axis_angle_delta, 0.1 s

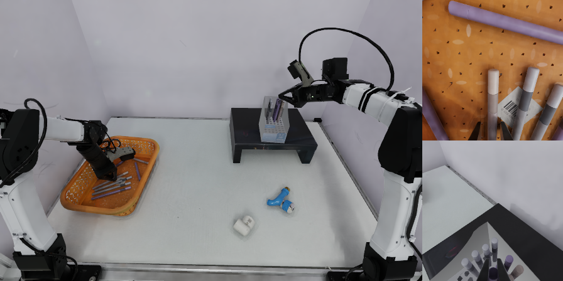R 549 -247 271, 58 70 -42, 76 -65 -2, 7. L 344 392 18, 11 -13 -99, -77 -64 0, 19. Camera -169 10 668, 75 1 -66, 2 -100 1

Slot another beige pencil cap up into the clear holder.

right gripper: 0.0
left position: 0.0 0.0 0.0; rotation: 0.07 -1.00 -0.03 0.1; gripper: 1.7
